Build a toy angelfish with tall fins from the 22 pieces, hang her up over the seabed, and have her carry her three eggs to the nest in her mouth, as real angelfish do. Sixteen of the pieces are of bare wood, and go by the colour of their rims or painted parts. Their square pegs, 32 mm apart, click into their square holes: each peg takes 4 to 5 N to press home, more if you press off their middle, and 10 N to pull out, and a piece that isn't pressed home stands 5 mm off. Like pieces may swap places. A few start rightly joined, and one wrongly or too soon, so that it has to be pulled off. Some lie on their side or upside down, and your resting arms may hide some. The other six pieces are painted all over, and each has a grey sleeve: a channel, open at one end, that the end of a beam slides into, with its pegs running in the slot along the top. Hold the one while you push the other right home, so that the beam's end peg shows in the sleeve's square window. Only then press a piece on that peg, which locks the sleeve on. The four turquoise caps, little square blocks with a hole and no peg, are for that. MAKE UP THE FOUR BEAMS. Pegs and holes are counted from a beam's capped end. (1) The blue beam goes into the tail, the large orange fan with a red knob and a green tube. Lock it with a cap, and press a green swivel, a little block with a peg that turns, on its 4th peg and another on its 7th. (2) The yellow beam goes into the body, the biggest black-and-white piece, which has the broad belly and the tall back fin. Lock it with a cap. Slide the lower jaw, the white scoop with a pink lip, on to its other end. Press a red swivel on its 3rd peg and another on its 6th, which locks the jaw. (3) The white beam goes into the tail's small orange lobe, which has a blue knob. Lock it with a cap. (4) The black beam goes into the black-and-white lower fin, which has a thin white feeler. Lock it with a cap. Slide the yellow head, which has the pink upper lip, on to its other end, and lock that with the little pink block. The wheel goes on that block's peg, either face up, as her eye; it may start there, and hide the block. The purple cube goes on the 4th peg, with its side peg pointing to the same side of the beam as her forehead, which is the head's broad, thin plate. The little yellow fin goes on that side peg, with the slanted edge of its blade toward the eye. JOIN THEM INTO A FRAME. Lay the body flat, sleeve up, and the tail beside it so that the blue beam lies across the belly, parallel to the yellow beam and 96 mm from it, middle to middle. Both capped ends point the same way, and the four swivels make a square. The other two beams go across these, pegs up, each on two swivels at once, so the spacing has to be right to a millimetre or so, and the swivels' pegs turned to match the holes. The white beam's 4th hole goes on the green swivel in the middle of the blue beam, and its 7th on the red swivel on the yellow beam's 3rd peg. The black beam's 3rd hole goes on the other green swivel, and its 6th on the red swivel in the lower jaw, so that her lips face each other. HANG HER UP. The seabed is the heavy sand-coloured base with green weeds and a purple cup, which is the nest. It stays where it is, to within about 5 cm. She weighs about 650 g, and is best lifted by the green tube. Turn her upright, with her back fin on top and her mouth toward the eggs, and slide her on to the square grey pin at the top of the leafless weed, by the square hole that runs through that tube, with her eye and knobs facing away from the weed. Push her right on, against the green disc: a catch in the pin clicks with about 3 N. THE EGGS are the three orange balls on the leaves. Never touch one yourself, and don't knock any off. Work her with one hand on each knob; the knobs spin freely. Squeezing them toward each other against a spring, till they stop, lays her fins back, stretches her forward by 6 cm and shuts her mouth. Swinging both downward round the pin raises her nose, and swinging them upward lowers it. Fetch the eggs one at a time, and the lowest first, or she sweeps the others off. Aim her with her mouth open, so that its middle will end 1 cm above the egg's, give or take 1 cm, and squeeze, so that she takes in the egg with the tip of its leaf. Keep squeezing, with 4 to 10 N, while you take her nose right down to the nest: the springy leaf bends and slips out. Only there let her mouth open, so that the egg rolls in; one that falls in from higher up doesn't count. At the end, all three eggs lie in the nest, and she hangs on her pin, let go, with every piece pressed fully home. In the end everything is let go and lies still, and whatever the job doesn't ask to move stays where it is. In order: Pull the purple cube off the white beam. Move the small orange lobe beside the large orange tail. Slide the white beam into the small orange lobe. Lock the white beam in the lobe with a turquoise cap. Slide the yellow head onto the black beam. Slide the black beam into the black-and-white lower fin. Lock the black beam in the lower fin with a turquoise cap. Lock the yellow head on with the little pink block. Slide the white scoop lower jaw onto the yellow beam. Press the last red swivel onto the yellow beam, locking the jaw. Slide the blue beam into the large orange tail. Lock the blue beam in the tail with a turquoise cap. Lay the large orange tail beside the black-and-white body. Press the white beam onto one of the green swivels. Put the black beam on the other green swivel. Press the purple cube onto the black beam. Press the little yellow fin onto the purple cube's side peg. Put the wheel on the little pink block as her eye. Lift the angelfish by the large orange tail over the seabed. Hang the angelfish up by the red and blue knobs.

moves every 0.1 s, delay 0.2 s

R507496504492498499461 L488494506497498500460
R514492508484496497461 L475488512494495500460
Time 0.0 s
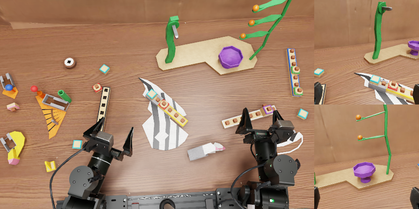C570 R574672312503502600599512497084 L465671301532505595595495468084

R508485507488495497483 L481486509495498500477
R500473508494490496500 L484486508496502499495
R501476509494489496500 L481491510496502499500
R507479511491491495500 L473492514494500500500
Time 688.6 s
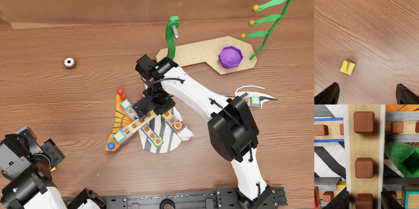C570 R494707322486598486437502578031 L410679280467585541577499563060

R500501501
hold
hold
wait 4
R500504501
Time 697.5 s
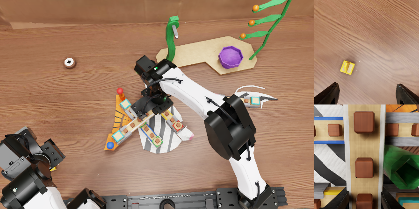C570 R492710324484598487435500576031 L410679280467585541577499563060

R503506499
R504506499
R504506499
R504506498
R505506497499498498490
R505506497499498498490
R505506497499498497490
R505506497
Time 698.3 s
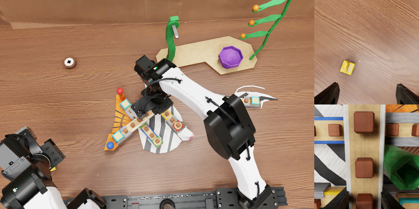C570 R492710324484598486435500576031 L410679280467585541577499563060

R504506498
R504506498
R504506499
R504506499
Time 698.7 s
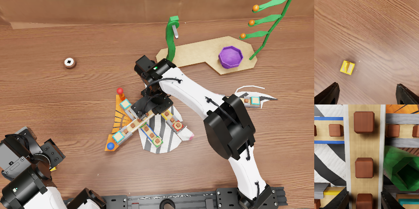C570 R492710324484598486434500575031 L410679280467585541577499563060

R504506499
R504506498
R504506498
R504505498
R504505499
R504506499
R506506499
R507506500
R508506501500501497490
R509506502500501497490
R509506501500501497490
R508506500499501497490
R508506499499501497490
R507506499500501497490
R507506499
R508506499499501497490
R508506499499500497490
R507506499499500497490
R507506499
R507506499
R507506500
R507506499
R507506499
R507506498499500497490
R508506496499500496490
R508506496498500496490
R510506495498500496490
R510506495498501496490
R509506496498500496490
R509506496498500496490
R509506496498500496490
R509506496499500496490
R509506497499501496490
R509506497499500496490
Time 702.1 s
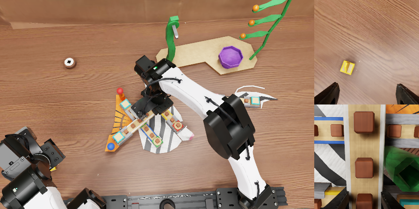C570 R492710323484598485434501575031 L410679280467585541577499563060

R509506497499501496490
R509506497499500496490
R509506497499500496490
R509506497499501496490
R509506497499501496490
R509506497499500496490
R507505498499502497490
R506505499499503497490
R506505499499503497490
R506505499499503497490
R506505499499503497490
R506505499500502497490
R506505499500502497490
R506505499500502497490
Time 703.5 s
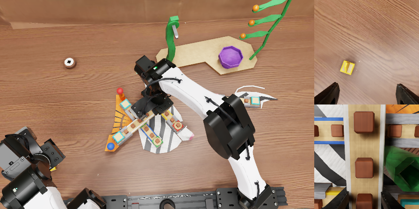C570 R492710323484598485435501576031 L410679280467585541577499563060

R506505500500502497490
R506505500500502497490
R507505500500502497490
R506505500500502497490
R506505499500502497490
R506505499500502497490
R507505500500502497490
R504499502501502498490
R501493503502502500490
R501493503502502500490
R501493503502502500490
R502494503502502500490
R502494504502502500490
R501494503
R501494503
R501494503
R501494503
R501494503
R501494503
R501494503
R501494502
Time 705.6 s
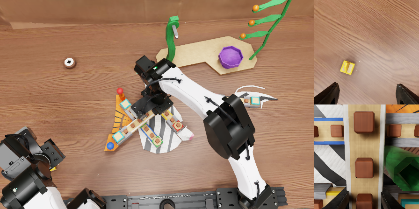C570 R492710323484598485435501576031 L410679280467585541577499563060

R500494502
R500494502
R501492503
R501490504503501500490
R500490503503501500490
R500491503
R499491502
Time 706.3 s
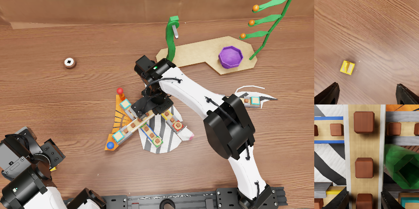C570 R493710324486598486436501577031 L410679280467585541577499563060

R498490502
R498490501
R498490502502500502490
R498490502
R498490502502500502490
R498490502
R498490502
R498491502
R498491501
R498491501
R499493500501500501490
R501496500500500500490
R501496500
R502499499500500499490
R502501498499500498490
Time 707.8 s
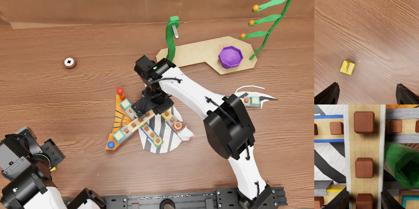C570 R493710324487598487436502577031 L410679280467585541577499563060

R503502498
R502502498
R502502498
R502502498
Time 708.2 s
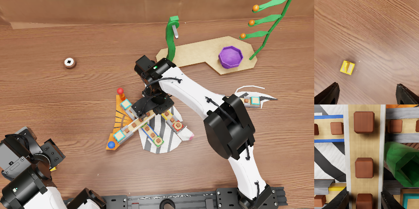C570 R494710324487598486437503577031 L410679280467585541577499563060

R502503499
R502502499
R502502499
R502502498
R501502498
R502502498
R502502499
R502503499
R502502498
R502503498
R501506498
R501508498498500499490
R501508499
R501508499
R501508498
R501508498
R501508498
R501508498
R501508498
R500508498
R500508498
R501507498
R501507498
R501507498
R501507498
R501510498
R501513497497500498490
R501510498
R501507498
R501507498
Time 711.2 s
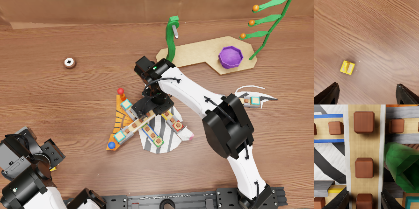C570 R494712323488598485437504577031 L410679280467585541577499563060

R501506498
R501507498
R501507498
R501507498
R501507498
R501506498
R501506498
R502506499
R502506499
R501505499
R500504499500500502490
R500501500500500506490
R507515495498500501490
R513528492497500496490
R516532491497500493490
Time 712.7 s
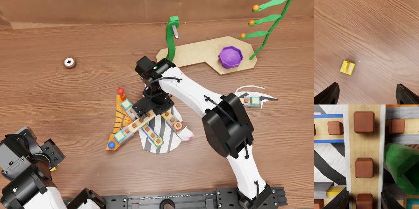C570 R494713324485597483437503578031 L410679280467585541577499563060

R522540489496500489490
R529549487495500484490
R529549487495500484490
R529548487495500484490
